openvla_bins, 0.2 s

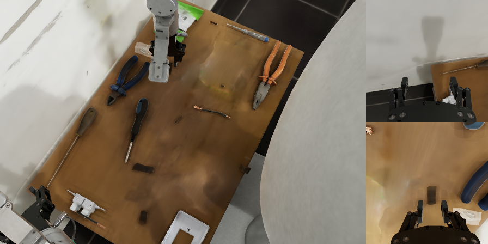R -39 -164 981, 0 41 91, -99 -11 5, 31. L -290 156 657, -64 -21 74, 61 -73 32, 69. Camera 862, 0 -41 -91

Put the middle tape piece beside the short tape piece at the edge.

128 132 138 128 128 128 116 128 128 128 128 128 128 255
